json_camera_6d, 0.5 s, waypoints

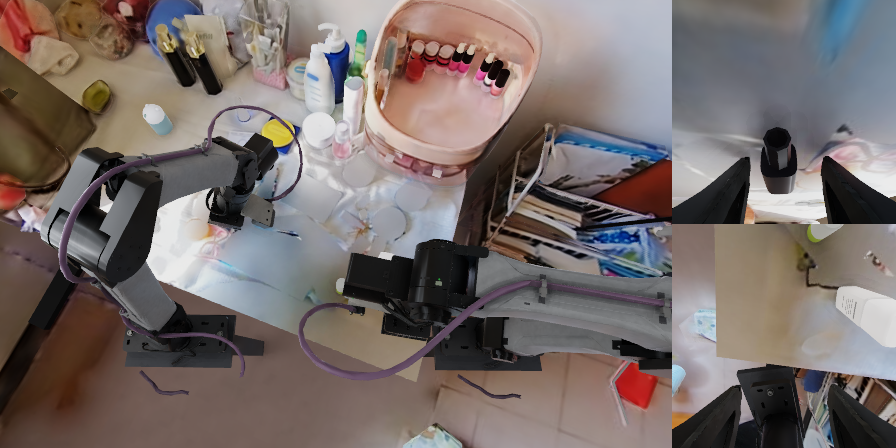R 109 139 628, 0 33 94, 17 -93 33, 53. L -247 -22 834, -39 30 87, -10 93 -36, 45. Camera 796, 0 -33 -94
{"right": {"position": [0.109, 0.139, 0.628], "rotation": [-0.986, -0.158, 0.053, 0.167, -0.931, 0.326], "gripper": 0.053}, "left": {"position": [-0.247, -0.022, 0.834], "rotation": [0.916, 0.225, 0.333, -0.097, 0.928, -0.360], "gripper": 0.045}}

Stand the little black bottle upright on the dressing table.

{"right": {"position": [0.109, 0.139, 0.628], "rotation": [-0.986, -0.157, 0.051, 0.165, -0.931, 0.326], "gripper": 0.055}, "left": {"position": [-0.243, -0.024, 0.837], "rotation": [0.920, 0.214, 0.327, -0.098, 0.936, -0.338], "gripper": 0.045}}
